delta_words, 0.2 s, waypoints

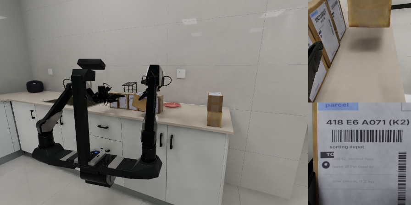R -86 224 1135, -68 62 39, 46 -5 89, 82. L -274 241 1210, 96 -3 -28, -27 15 -95, 105. Camera 371, 0 22 97, 100 0 0

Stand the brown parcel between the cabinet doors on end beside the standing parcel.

R left 30 up 1 away 17 tipaway 4 ccw 4 tipleft 2 close 20 L right 1 up 2 near 2 tipaway 0 open 1
